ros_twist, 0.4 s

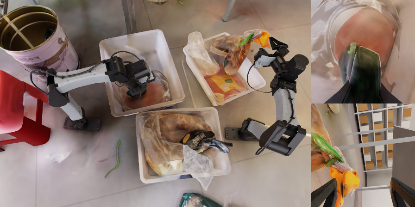R 353 -464 325, 96 30 -3, 6 -11 99, 69. L 147 128 210, 25 -23 -94, -85 -52 -10, 23. Camera -282 28 1020, 39 2 -92, 6 -100 1

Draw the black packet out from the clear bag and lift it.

right_twist: {linear: {x: -0.123, y: 0.064, z: -0.009}, angular: {x: 0.21, y: 0.32, z: -0.02}}
right_gripper: {position: 0.069}
left_twist: {linear: {x: -0.005, y: 0.000, z: 0.098}, angular: {x: -0.08, y: -0.01, z: -0.01}}
left_gripper: {position: 0.000}
